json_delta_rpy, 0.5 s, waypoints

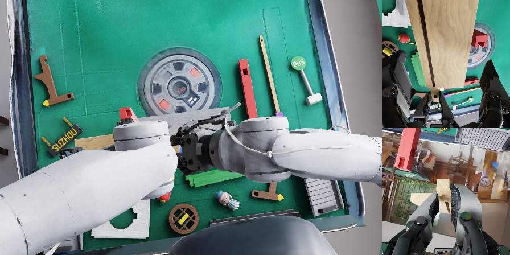R 322 72 296, 16 70 -70, -98 2 -21, 14. L 336 149 333, 21 24 -95, 98 0 22, 83. Camera 216 33 1147, 17 -2 -98, -13 -99 0

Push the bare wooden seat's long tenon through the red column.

{"right": {"position": {"x": 0.0, "y": 0.0, "z": 0.1}, "rotation": {"roll": -0.1, "pitch": 0.0, "yaw": 0.0}, "grip": 0.00}, "left": {"position": {"x": 1.4, "y": 5.0, "z": -15.3}, "rotation": {"roll": 0.1, "pitch": 0.3, "yaw": 0.0}, "grip": 0.68}}
